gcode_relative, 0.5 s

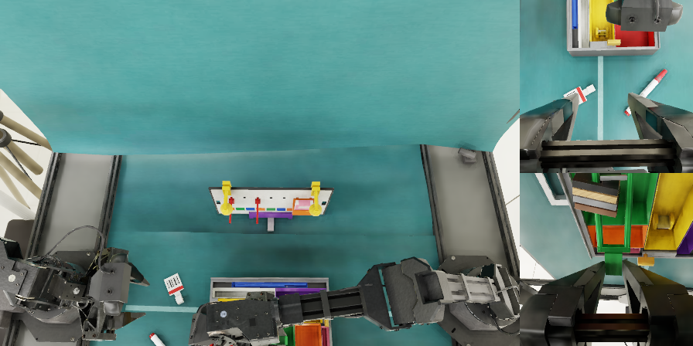R -94 -21 127, -9 -50 -86, 100 -7 -7, 15. L -32 234 226, 0 -58 -82, -100 0 0, 48. Camera -147 -4 1031, 42 3 -91, 2 -100 -2

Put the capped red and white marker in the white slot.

T1 G91 G1 X0.1 Y-3.1 Z-36.9 A7.4 B0.4 C0.1 S0.0
T2 G91 G1 X0.0 Y0.0 Z0.0 A0.0 B0.0 C0.0 S48.0
